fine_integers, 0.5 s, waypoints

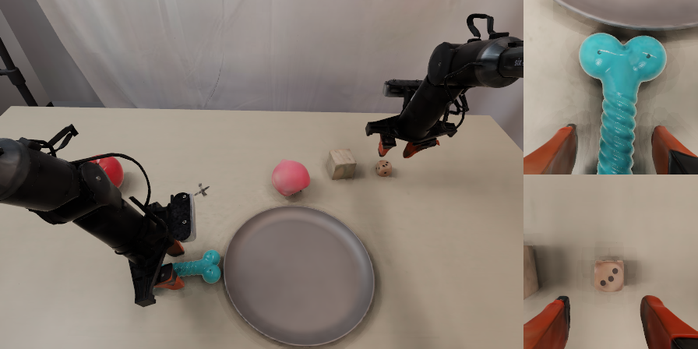R 473 -298 87, 27 0 -96, 0 -100 0, 50. L 230 127 25, 7 -34 -94, -99 -17 -2, 48. Camera -16 -11 499, 70 -1 -71, 1 -100 2
47251,-29754,8666,31126,66,4238,5010,23015,12658,2477,22123,-18702,4140,4835

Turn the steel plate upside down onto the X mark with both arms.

47227,-29781,8675,31094,71,4265,4966,25438,11963,7067,23189,-14094,1984,4014
